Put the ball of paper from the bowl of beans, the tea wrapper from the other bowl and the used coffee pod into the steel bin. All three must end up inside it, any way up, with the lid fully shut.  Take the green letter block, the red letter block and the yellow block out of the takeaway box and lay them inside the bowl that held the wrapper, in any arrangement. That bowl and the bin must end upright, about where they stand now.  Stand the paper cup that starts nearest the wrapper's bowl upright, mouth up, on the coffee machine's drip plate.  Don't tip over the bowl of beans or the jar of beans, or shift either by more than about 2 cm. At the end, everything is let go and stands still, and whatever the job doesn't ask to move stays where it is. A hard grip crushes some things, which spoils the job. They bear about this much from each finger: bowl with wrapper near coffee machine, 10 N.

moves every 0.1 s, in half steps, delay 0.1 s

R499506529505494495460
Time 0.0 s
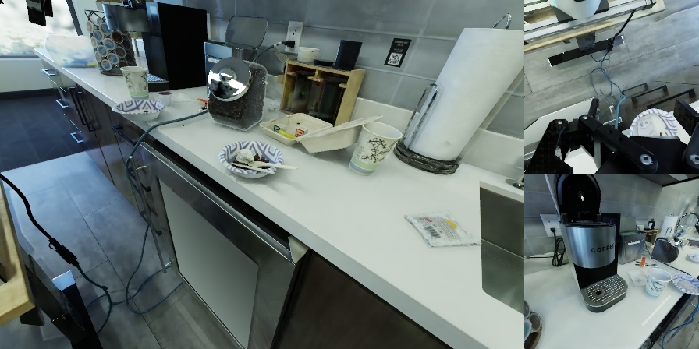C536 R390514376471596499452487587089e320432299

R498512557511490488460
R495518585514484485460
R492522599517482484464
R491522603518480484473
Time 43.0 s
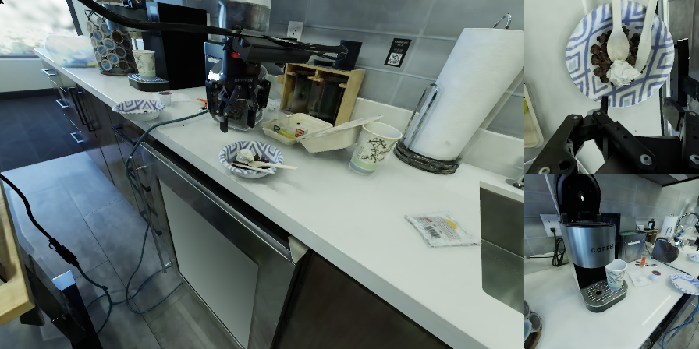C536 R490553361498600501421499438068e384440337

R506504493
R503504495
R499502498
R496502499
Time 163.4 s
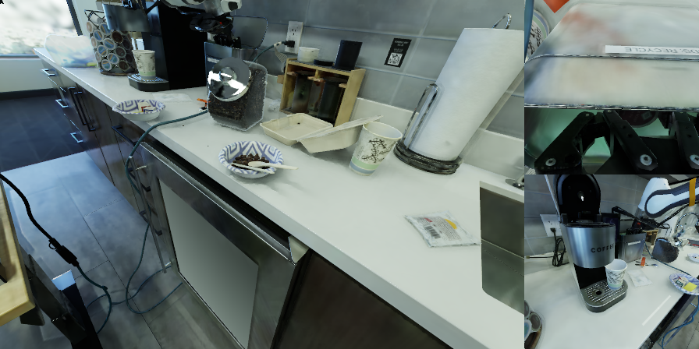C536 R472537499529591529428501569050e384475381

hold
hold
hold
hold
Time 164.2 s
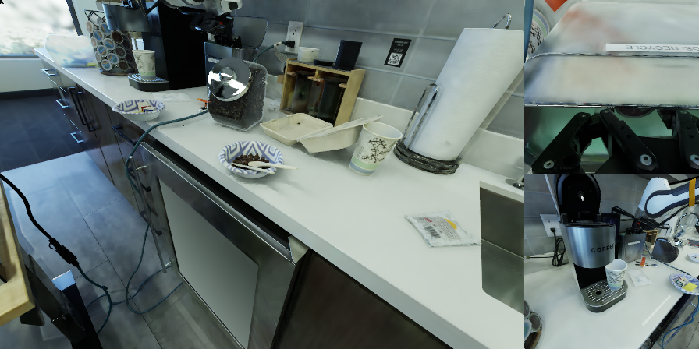C536 R472537499529591529428501570060e385475381

hold
R496500499
R496500499
R496500499
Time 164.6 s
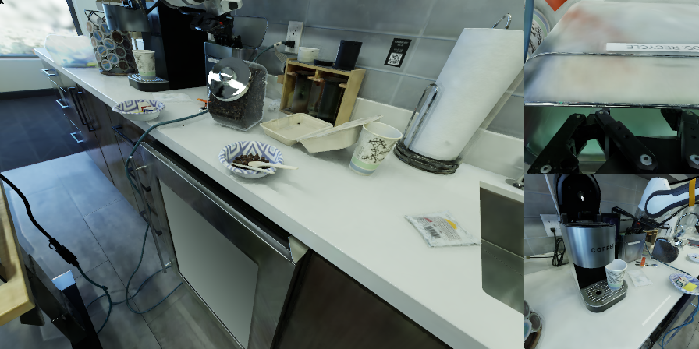C536 R472537499529591529428501570064e385475381

R496500499
R496500499
hold
R491452485507500496500
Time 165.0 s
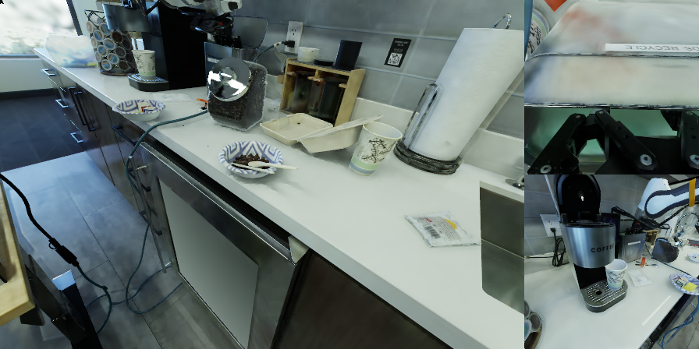C536 R472537499529591529428501570064e384474381

R484404473513500489500
R479362460517502484500
R472340446517502482500
R485348453520502478500
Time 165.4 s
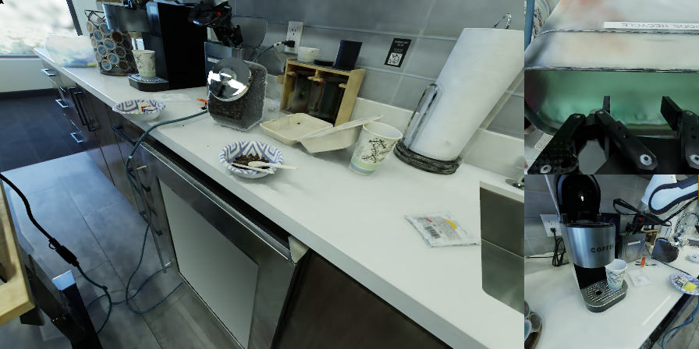C536 R472525500536586537428500569064e382466378

R503366462520502476500
R534384486526502471500
R560394509531502469500
R575402529534504465500
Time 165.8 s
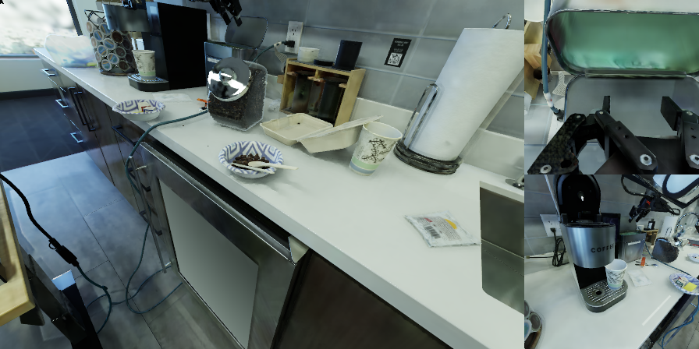C536 R473502499546574549428500569064e377454370

R582406541534504463500
R583434554534502463500
R584458567534502465500
R582490574531502467500
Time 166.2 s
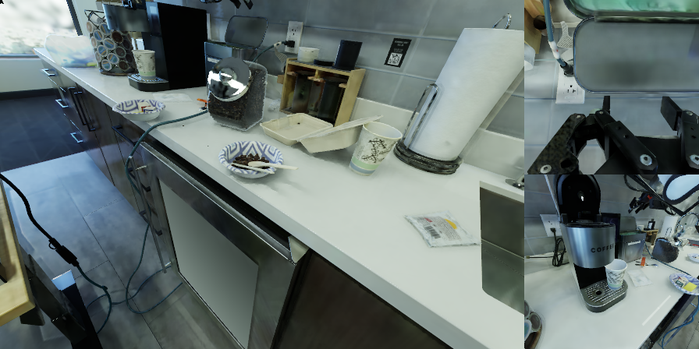C536 R483488502558555560428499570064e378456371

R575510577529502468500
R563514570521502472500
R548512564517500475500
R537506557514500479500
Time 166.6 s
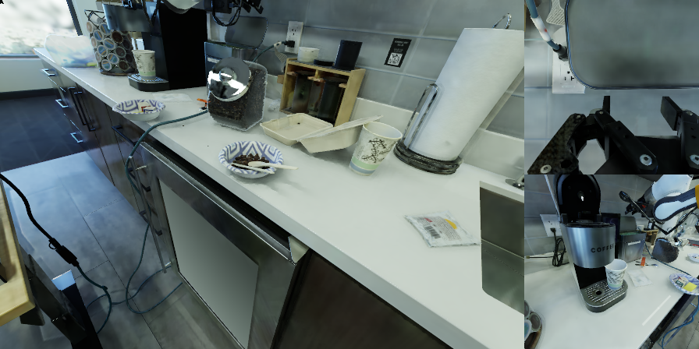C536 R492491509564540566429498570064e384468378

R526494544511500482500
R517496531505500489500
R507500520499500496500
R503502513
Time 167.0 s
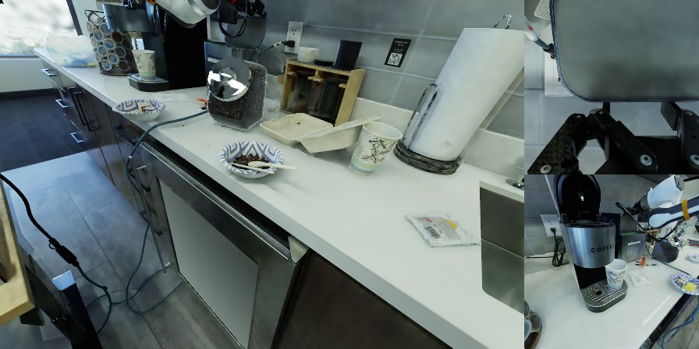C536 R495494514565535567428499570064e387478381

R502506509496502501500
R500510506493502502500
R499516504490502506500
R496522501488502507500
R496522501488500507500
